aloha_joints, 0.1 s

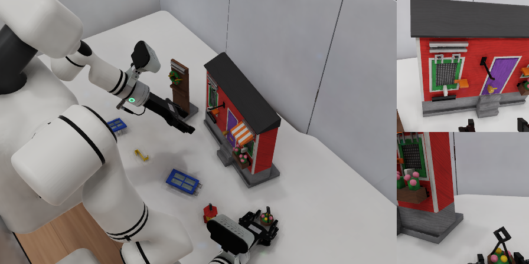R joints 18 121 -158 -1 -125 64 199, 395 -238 15, 91 28 -32, 29 -96 -1, 43. L joints -45 -88 -17 -113 5 61 81, 368 48 142, 63 -35 -70, -37 -92 13, 62. Camera -104 -627 989, 41 54 -73, 80 -60 0
[-0.790, -1.544, -0.305, -1.975, 0.090, 1.061, 1.415, 1.00, 0.313, 2.109, -2.761, -0.020, -2.185, 1.109, 3.470, 0.70]

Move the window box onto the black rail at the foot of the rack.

[-0.934, -1.643, -0.364, -1.910, -0.073, 1.142, 1.452, 1.00, 0.314, 2.111, -2.761, -0.012, -2.185, 1.114, 3.473, 0.71]
